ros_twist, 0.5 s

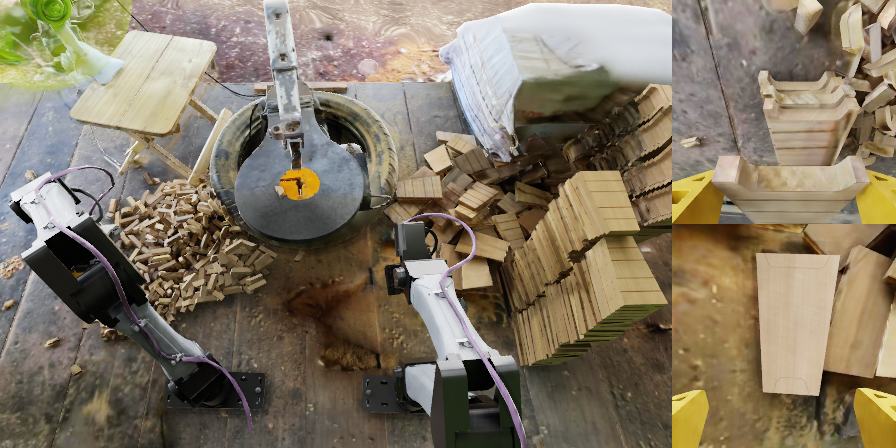R 238 -225 74, 38 -26 -89, 5 -95 30, 79. L 201 457 101, -29 1 -96, 10 -99 -4, 66. Camera -121 -29 928, 50 -1 -87, 2 -100 2

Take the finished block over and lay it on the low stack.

right_twist: {linear: {x: 0.001, y: 0.000, z: 0.002}, angular: {x: 0.00, y: 0.00, z: 0.00}}
right_gripper: {position: 0.080}
left_twist: {linear: {x: -0.001, y: 0.000, z: 0.000}, angular: {x: 0.01, y: -0.01, z: 0.00}}
left_gripper: {position: 0.025}
